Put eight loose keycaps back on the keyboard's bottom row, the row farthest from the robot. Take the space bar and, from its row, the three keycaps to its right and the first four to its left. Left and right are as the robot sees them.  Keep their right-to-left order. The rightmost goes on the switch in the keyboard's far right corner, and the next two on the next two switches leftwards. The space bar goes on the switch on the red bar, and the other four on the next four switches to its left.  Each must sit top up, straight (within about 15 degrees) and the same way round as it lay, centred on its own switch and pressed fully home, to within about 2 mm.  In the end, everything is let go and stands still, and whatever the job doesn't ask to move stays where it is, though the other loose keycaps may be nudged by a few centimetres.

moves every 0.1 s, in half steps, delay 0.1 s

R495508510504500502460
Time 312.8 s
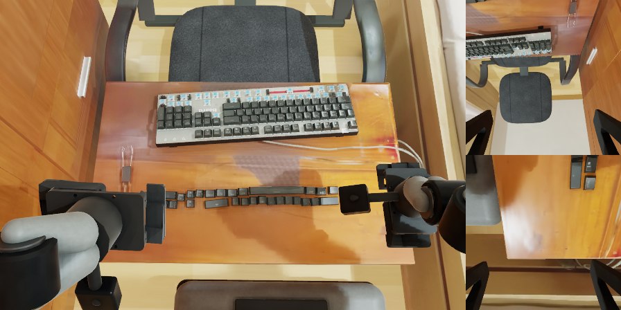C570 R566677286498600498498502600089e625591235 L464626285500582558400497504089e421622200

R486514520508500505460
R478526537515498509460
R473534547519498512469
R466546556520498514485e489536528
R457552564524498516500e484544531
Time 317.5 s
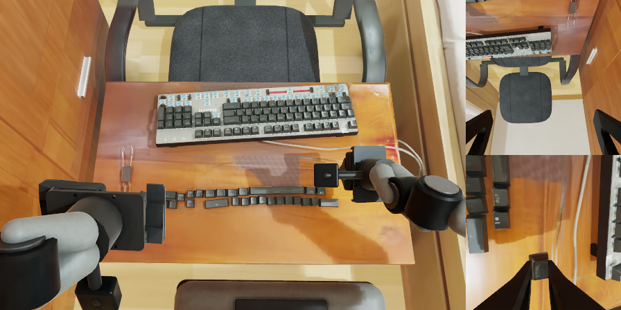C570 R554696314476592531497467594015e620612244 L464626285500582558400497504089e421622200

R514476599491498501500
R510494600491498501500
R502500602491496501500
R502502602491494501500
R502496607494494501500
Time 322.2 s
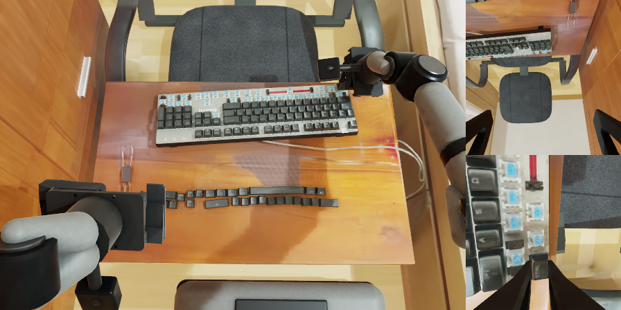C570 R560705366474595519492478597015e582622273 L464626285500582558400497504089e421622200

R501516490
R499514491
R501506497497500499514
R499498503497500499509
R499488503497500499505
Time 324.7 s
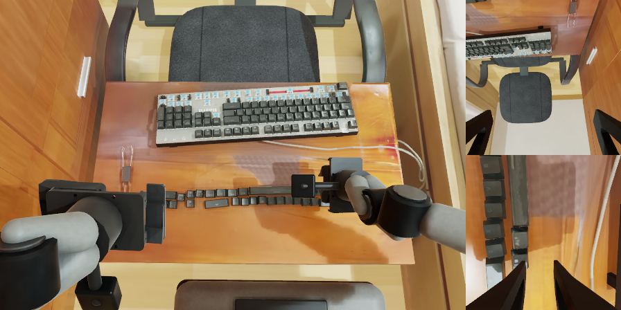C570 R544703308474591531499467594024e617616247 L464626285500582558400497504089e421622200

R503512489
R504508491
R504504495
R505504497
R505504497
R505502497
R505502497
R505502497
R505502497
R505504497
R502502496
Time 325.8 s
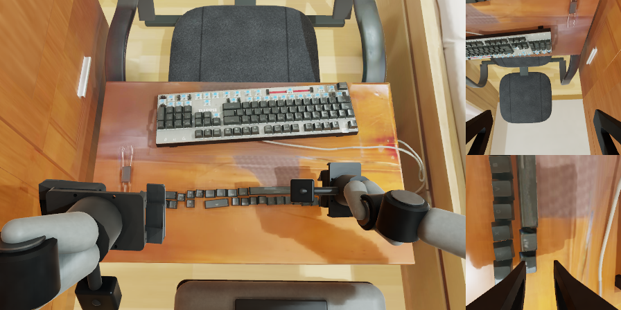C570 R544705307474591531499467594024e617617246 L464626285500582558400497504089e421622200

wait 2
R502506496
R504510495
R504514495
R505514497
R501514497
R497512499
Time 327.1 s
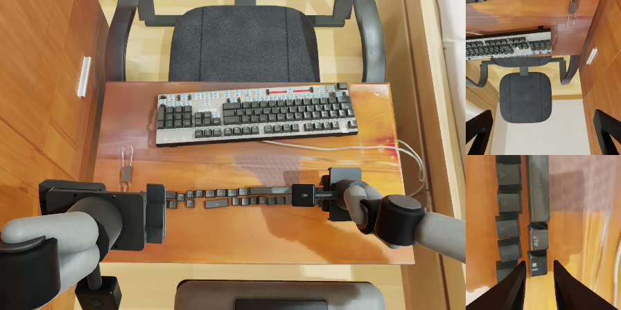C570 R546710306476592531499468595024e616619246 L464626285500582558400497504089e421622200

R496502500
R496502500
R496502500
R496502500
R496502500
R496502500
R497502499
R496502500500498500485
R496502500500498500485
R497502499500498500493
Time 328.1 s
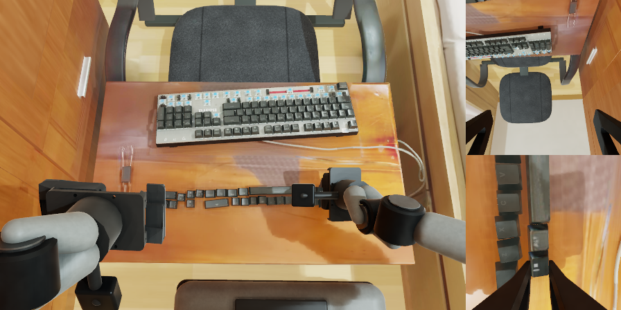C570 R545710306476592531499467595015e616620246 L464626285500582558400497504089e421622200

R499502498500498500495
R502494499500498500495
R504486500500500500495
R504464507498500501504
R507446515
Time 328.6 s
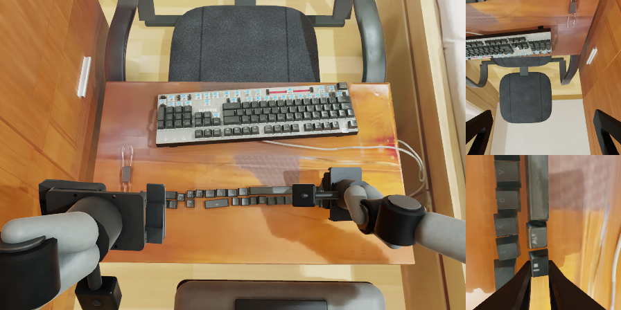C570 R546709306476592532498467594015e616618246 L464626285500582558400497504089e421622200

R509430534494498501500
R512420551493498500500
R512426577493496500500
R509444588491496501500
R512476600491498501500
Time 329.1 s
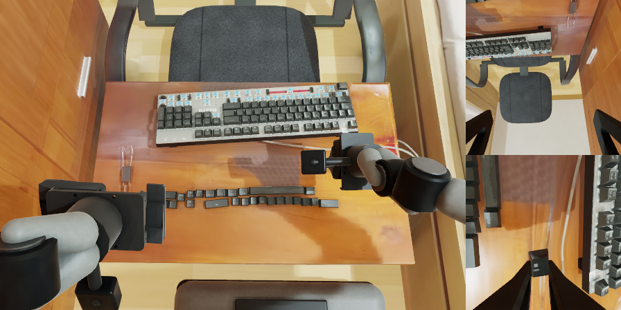C570 R549693318476593527496471596015e616610250 L464626285500582558400497504089e421622200

R505496600490496504500
R502506602492494502500
R504506603491494501500
R500502603491494501500
R498500604491494501500
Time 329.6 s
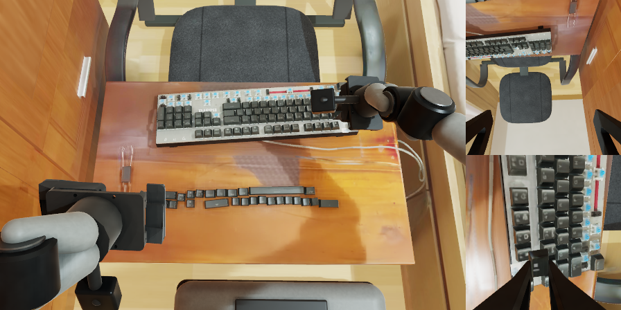C570 R554693345475595519494479598015e605613261 L464626285500582558400497504089e421622200

R493504589494494501500
R488510573495496503500
R484520543495496503500
R482528520
R483524506
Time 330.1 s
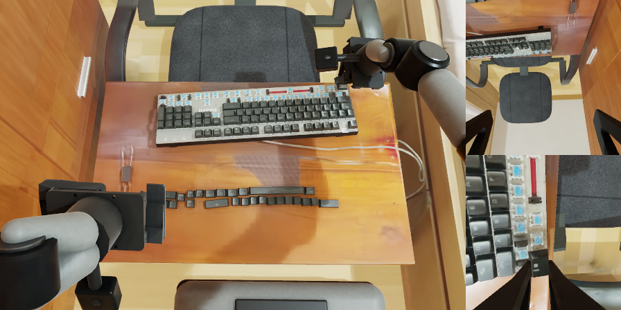C570 R557696365475596516493482598015e586616272 L464626285500582558400497504089e421622200

R486522499
R492516498
R494512499
R492504498
R493502497
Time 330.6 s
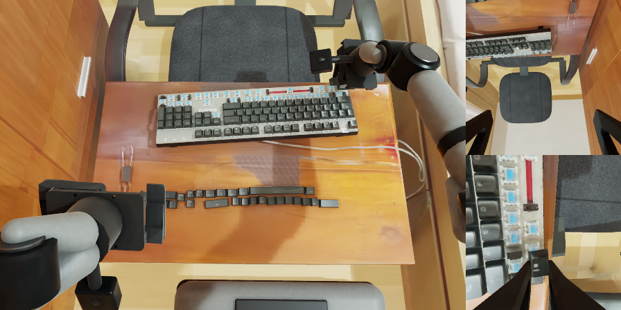C570 R555699366475596516493482598015e580618274 L464626285500582558400497504089e421622200

R495500496
R495502496
R496500498
R495500496
R497502495
R498500497
R498500497
R496500498
R496500498
R497500495
R497502495
R496500498
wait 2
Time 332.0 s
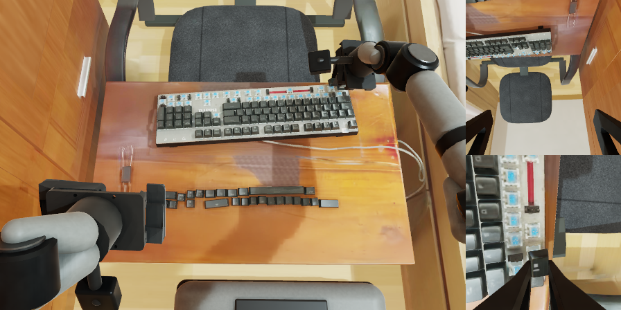C570 R555700366475596515492482598015e579618274 L464626285500582558400497504089e421622200

R498500497
R498500497
R498500497
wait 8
R501506502
R501512502
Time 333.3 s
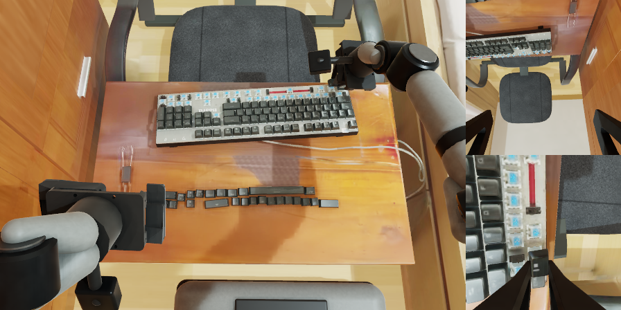C570 R555700366474595515492483598015e579618274 L464626285500582558400497504089e421622200

R502516499
R495516496
R495512496
R496510498
R497508499
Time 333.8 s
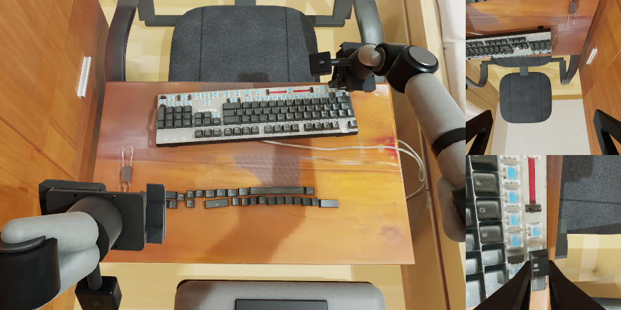C570 R555702366474595515492483598015e578619275 L464626285500582558400497504089e421622200

R497506499
R499504498
R499504498
hold
R500506500
R501510497
R499518494
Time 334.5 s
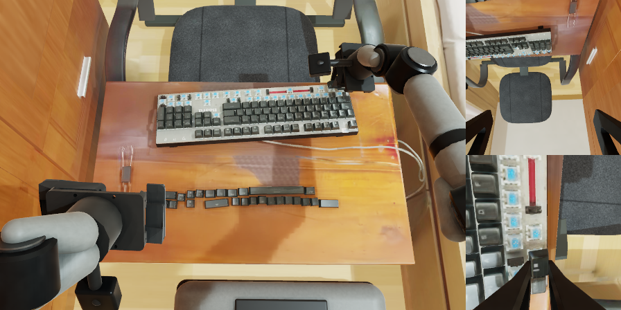C570 R555702366474595515492482598015e578620275 L464626285500582558400497504089e421622200

R500520493
R500528488
R500528488
R501526490
R501522490
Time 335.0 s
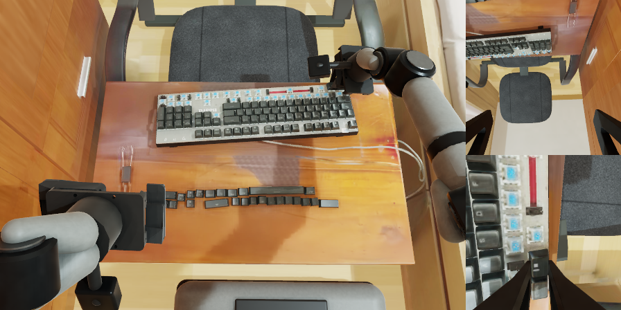C570 R555704366474595516492482598015e577621274 L464626285500582558400497504089e421622200

R501516490
R501516490
R501516490
R499516491
R498516492
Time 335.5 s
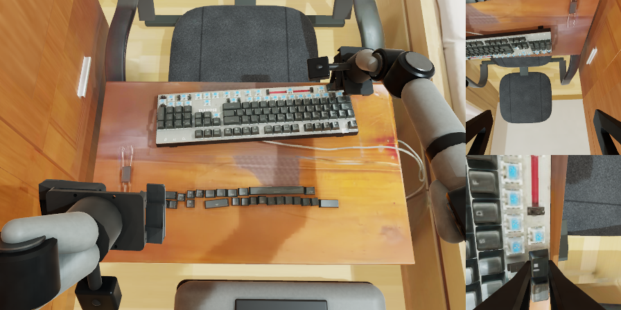C570 R555705366474595516491481598015e577621274 L464626285500582558400497504089e421622200

R499516491
R501516490
R499516491
R499516491
R501508497499500498514
R501500502499500498509
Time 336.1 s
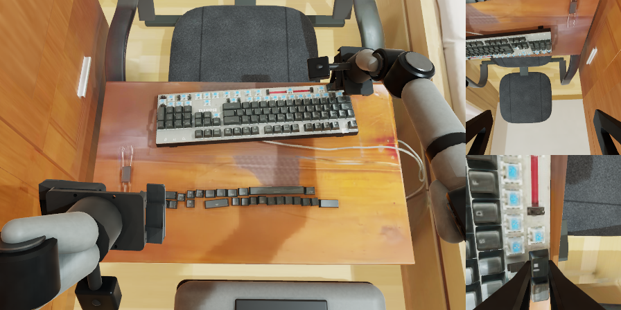C570 R555705366474595516492482598016e577621274 L464626285500582558400497504089e421622200

R499488503497500499505
R498480501
R497458499502502499500
R502438499
R503436475512506500500
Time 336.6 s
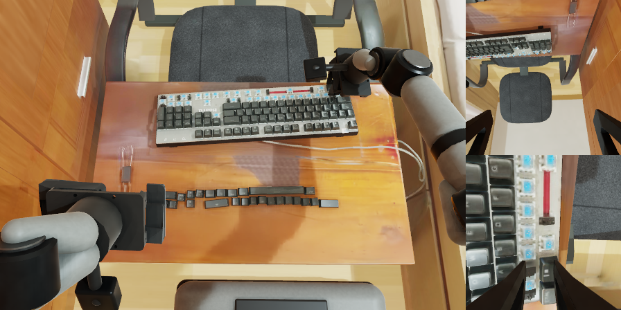C570 R552702363474596512490485598024e581618273 L464626285500582558400497504089e421622200

R498450443513506499500
R492480406509504499500
R499490407510508496500
R496488406511508498500
R484482409512504500500
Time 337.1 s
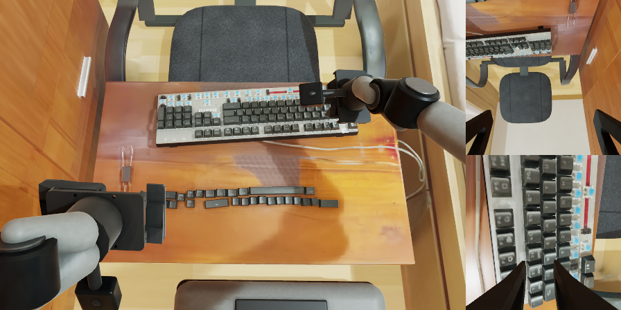C570 R548694344474594520494477597024e602610263 L464626285500582558400497504089e421622200

R483484407512504500500
R485488406511506498500
R482508410511506498500
R481528415512504500500
R486548431504504500500
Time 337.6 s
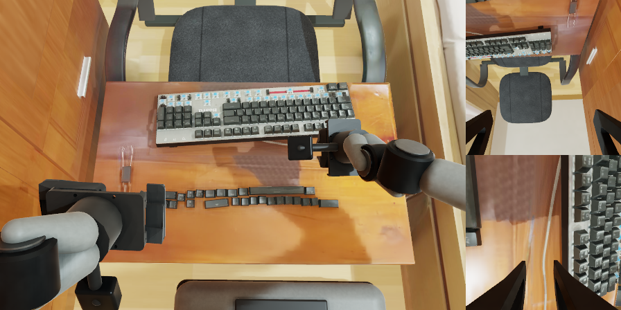C570 R541693320475592530496468595024e612607255 L464626285500582558400497504089e421622200

R492556449
R493540474
R491528485
R494520490
R498516492
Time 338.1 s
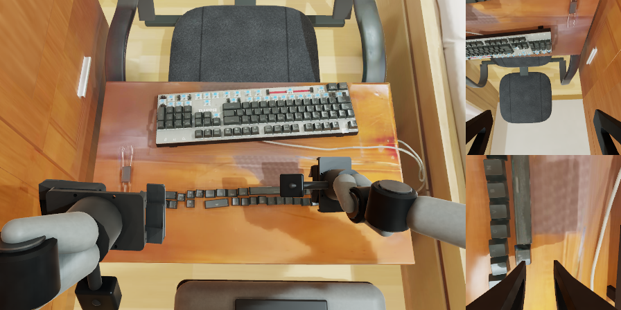C570 R539703307474592529497469595024e613614252 L464626285500582558400497504089e421622200

R502510499
R503508501
R503504505
R501502506
R502500508
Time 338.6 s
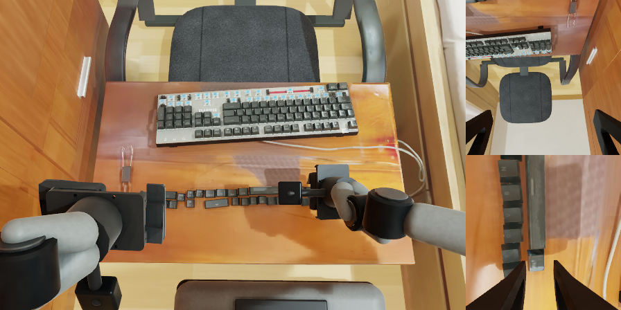C570 R538706305474592529497469595024e613615251 L464626285500582558400497504089e421622200

R504500510
R504498510
R504498510
R502498508
R502498508e502508496
R502498508
R501500506
R501496506
R501496506
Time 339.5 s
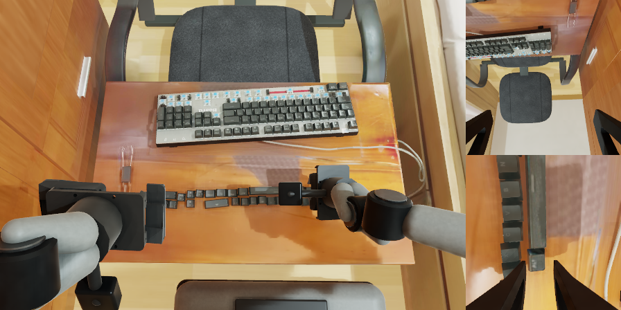C570 R539706305475592530497469595024e613616251 L464626285500582558400497504089e421622200

R500496507
R500496507
R501496506
R501496506
R500496507
R501496506
R501496506
R501496506
R501496506
R501496506
R500498504
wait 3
R498502501
R498504501
R500506500
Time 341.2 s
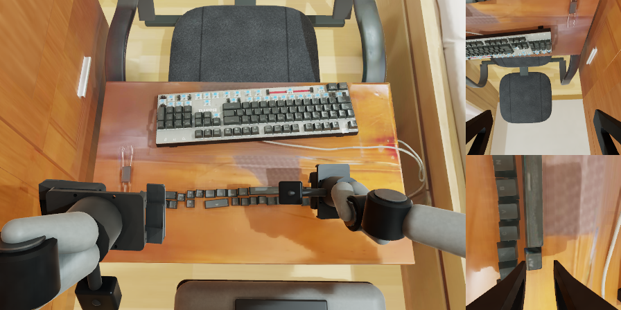C570 R539706306475592530497468595024e613617251 L464626285500582558400497504089e421622200

R498508501
R498510501
R498512501
R500512504
R498510504
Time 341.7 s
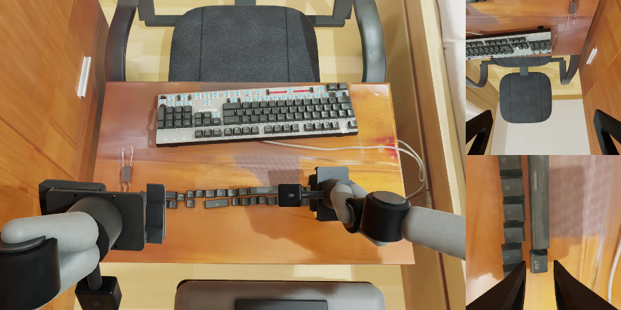C570 R539708305476592530497469595024e612618251 L464626285500582558400497504089e421622200

R495510503
R498514501
R500516500
R499508503
R498502504
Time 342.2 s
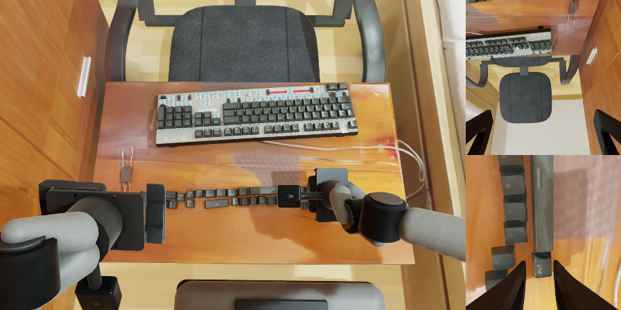C570 R539710305476592530498469595024e612619251 L464626285500582558400497504089e421622200

R497504502
R498504504
R496502505
R496502505
R498504504
R498504504
R498502504503500501485
R498502504503500501485
R497502502503500501493
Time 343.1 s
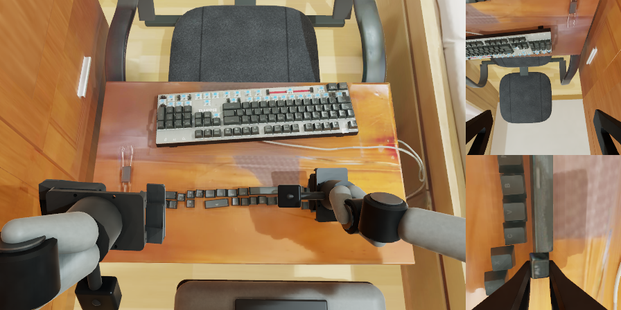C570 R539710305476592530498469595015e612619251 L464626285500582558400497504089e421622200

R497502502503500501494
R499492503501500502495
R502484503501500502495
R506466510
R509448518
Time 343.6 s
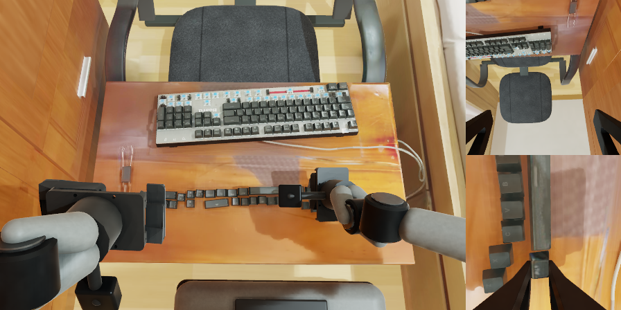C570 R540709306476592531498468595015e612618251 L464626285500582558400497504089e421622200

R509430537496498500490
R512422551493498500490
R513428579494498499504
R512446591494496501500
R515480601493498500500
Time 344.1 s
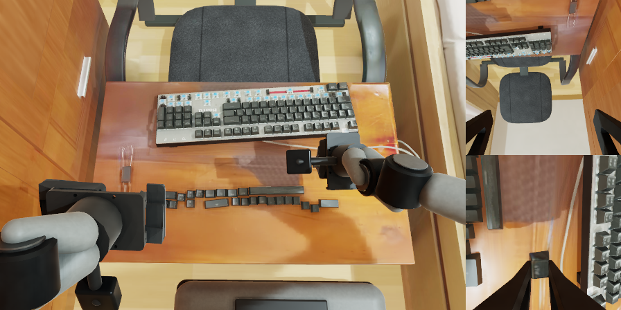C570 R542692318475593527496471596015e613609254 L464626285500582558400497504089e421622200

R511500601491498501500
R504508603491496501500
R503506604494494501500
R502506602494494501500
R502506602491494501500
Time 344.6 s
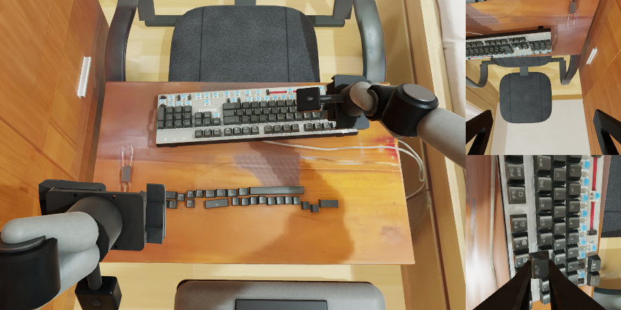C570 R548692345475595519494479597015e602610264 L464626285500582558400497504089e421622200

R498510588494496501500
R490516572496496500500
R485526540497496502500
R482534516497496502490
R483532503
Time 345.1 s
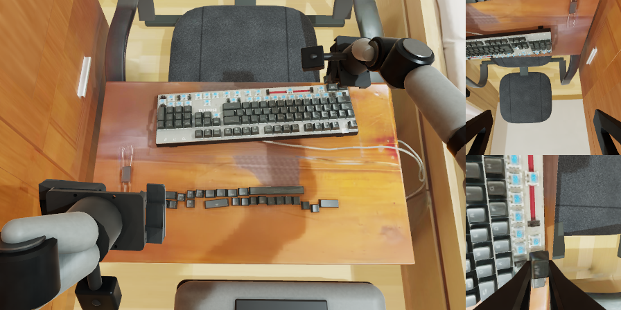C570 R550695365475596516493482598015e583614273 L464626285500582558400497504089e421622200

R490526499498498501504
R491514501
R494512501
R494508499
R492506498
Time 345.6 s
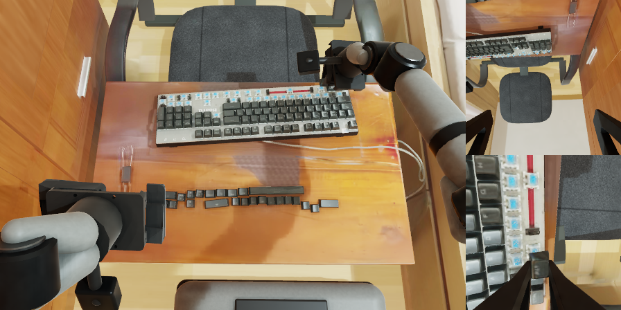C570 R549699365475596515492482598015e577616275 L464626285500582558400497504089e421622200

R493502500
R494502499498498501490
R496502498
R496502498500500500504
R495502496
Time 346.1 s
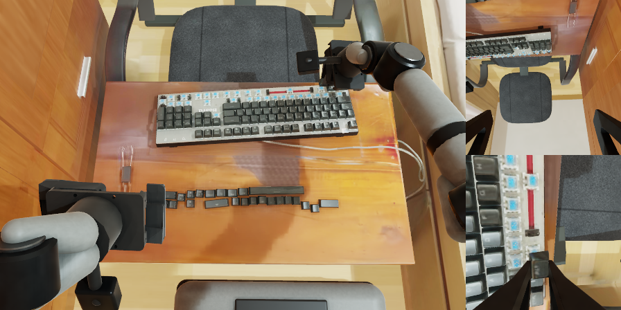C570 R549700365475596515492483598015e577616275 L464626285500582558400497504089e421622200

hold
R500496504
R499498506
R498498504
R497498502
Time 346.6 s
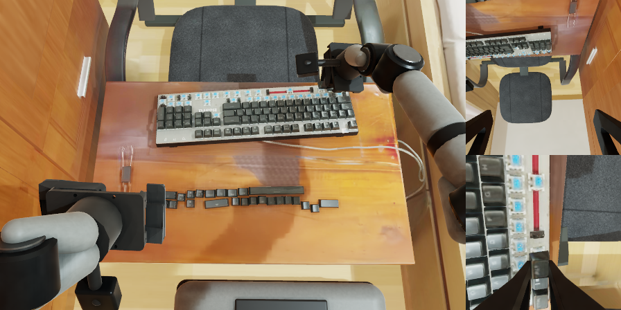C570 R549700365475596514492483598015e577616275 L464626285500582558400497504089e421622200

R497498502
R497498502
R498498504
R498498504
R497498502501500502490
R497498502
R497498502501500502504
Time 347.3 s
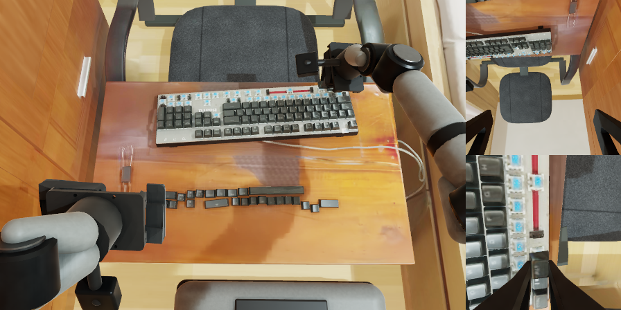C570 R549700365475596514492483598015e577616275 L464626285500582558400497504089e421622200

R497498502
R497498502
hold
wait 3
R498504504
R498508504
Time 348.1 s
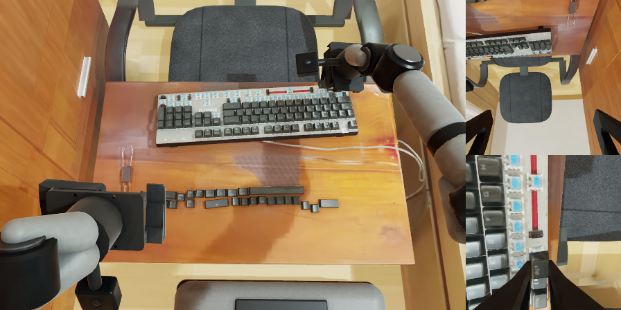C570 R549700365474596515492483598015e577617275 L464626285500582558400497504089e421622200

R499514498
R497518495
R500516496
R499514494
R499510494
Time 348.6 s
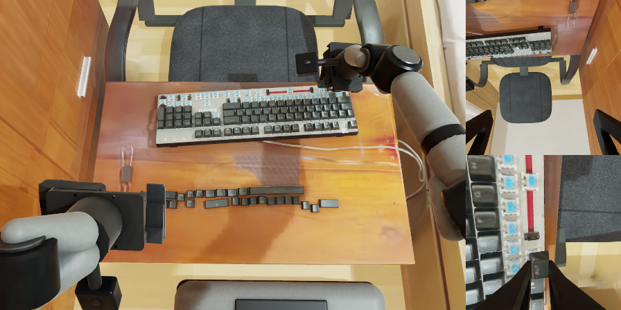C570 R549702366474595515493482598015e575618275 L464626285500582558400497504089e421622200

R501506497
hold
R501504497
R500504496
R500504496
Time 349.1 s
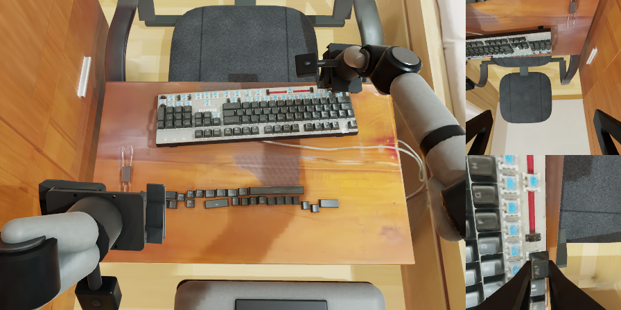C570 R548702366474595515492482598015e575618275 L464626285500582558400497504089e421622200

hold
hold
hold
hold
hold
